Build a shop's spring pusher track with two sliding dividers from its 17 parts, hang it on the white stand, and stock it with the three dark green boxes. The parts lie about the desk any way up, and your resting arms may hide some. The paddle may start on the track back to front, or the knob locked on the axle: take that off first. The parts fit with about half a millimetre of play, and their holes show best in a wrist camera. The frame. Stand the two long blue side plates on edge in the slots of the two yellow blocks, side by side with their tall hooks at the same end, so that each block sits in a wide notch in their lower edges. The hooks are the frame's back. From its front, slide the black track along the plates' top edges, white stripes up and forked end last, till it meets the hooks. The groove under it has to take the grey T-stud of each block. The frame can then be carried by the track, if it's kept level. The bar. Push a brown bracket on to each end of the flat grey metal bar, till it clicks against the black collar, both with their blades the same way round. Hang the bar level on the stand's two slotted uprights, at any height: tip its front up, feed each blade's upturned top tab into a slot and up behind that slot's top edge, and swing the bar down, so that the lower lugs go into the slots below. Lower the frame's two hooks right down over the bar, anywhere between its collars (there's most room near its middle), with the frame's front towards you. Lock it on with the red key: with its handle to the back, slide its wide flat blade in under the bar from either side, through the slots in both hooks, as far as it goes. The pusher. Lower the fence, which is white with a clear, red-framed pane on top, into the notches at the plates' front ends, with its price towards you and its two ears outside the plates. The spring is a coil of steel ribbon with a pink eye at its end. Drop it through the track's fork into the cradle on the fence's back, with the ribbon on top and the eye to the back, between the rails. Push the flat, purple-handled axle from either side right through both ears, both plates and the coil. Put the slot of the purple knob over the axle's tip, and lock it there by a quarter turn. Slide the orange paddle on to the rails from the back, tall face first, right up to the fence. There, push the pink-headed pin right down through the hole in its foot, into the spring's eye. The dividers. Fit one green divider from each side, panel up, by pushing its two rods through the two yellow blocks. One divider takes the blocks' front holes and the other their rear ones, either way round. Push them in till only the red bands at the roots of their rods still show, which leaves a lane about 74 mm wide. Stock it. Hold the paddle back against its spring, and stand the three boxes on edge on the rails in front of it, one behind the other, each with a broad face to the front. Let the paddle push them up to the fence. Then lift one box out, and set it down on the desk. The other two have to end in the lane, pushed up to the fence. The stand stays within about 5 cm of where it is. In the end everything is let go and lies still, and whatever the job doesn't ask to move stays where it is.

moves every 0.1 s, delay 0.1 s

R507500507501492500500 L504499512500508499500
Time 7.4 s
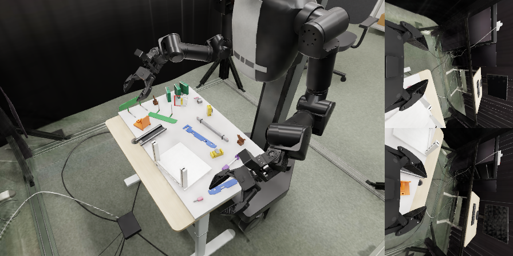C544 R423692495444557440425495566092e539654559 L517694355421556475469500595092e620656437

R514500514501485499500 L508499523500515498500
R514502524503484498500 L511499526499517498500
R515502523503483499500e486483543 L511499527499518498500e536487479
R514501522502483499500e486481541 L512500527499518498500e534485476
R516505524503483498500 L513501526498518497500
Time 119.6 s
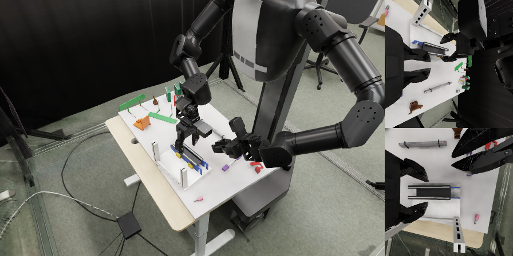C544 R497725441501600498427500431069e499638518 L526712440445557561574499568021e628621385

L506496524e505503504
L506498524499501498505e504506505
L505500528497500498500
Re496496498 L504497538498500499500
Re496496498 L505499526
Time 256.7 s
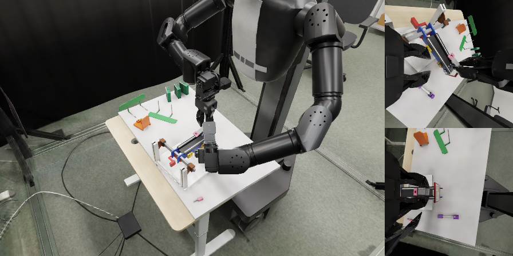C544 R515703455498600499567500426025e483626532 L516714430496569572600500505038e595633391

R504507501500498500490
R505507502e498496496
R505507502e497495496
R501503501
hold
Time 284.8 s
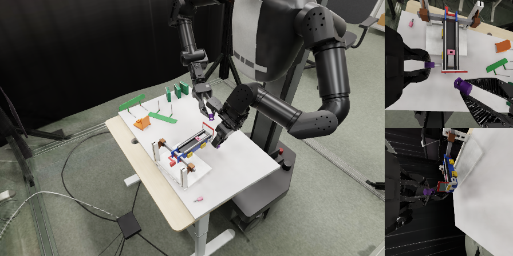C544 R524693464528535411596500530021e493615587 L529719443479596519573503568019e605637395

L497500504
L499500502
hold
hold
L499500503
L497500505
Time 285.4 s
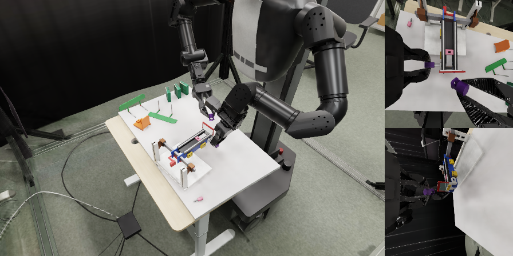C544 R524693464528535411596500530021e493615587 L528719444479596519573503568019e603638396

L496500506500499499490
L496500506
L495500506
L496500505
L497500505
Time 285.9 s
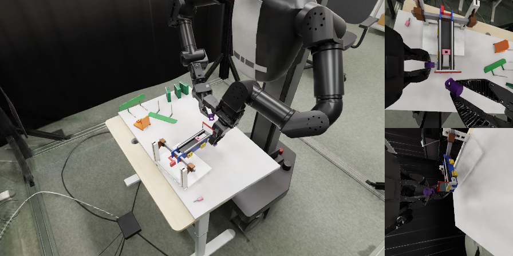C544 R524693464528535411596500530021e493615587 L526719446479596518572502569019e601640398

L497500505
L498500504
L499500502
hold
hold
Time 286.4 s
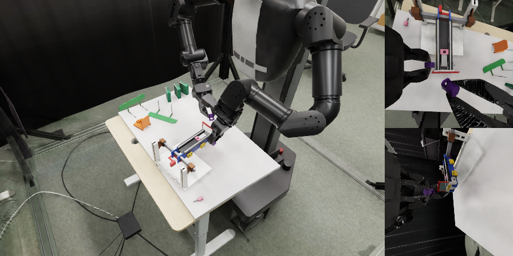C544 R524693464528535411596500530021e493615587 L525719447479596518572502569019e600640399

R496498506502501494490
R492497512504502490490
R489498513505503491490
R493497507502502494490
R496497503504502491490
R495499504507503486490
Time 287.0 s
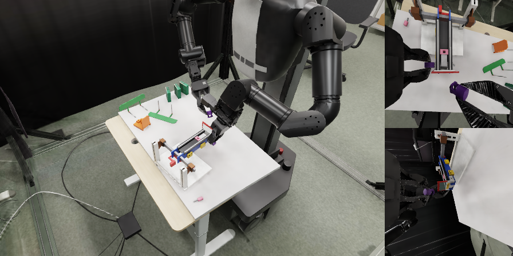C544 R522693469531536412595480525021e493611589 L525719447479596518572502569019e599640399

R495498502507503484490
R496498501507503484490
R497498500507503484490
R497498500507503484490
R496498500507503485490
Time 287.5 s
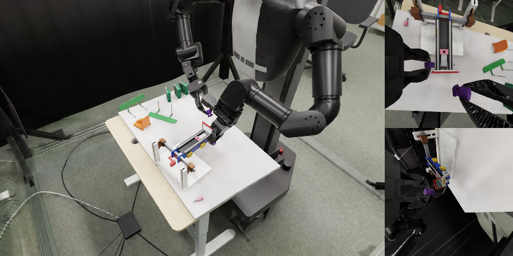C544 R521693471538538416584449515021e492609589 L525719447479596518572502569019e599640399

R496497500507504485490
R496497500508504485490
R497498500509503485490
R496497500508503485490
R496498499508503485490
